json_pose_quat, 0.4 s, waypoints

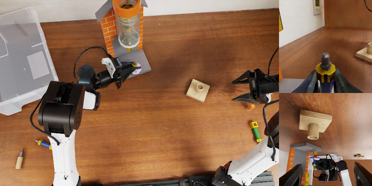R 305 -338 134, 16 69 -71, -98 20 -3, 60. L 446 20 103, 35 -94 2, -94 -35 1, 19. Camera 23 29 893, 37 -3 -93, -8 -100 0
{"right": {"position": [0.305, -0.338, 0.134], "rotation": [0.305, -0.587, 0.713, 0.232], "gripper": 0.060}, "left": {"position": [0.446, 0.020, 0.103], "rotation": [0.408, 0.578, -0.398, 0.585], "gripper": 0.019}}

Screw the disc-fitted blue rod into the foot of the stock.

{"right": {"rotation": [0.304, -0.587, 0.713, 0.233], "gripper": 0.061}, "left": {"position": [0.473, 0.029, 0.107], "rotation": [0.406, 0.579, -0.399, 0.584], "gripper": 0.006}}
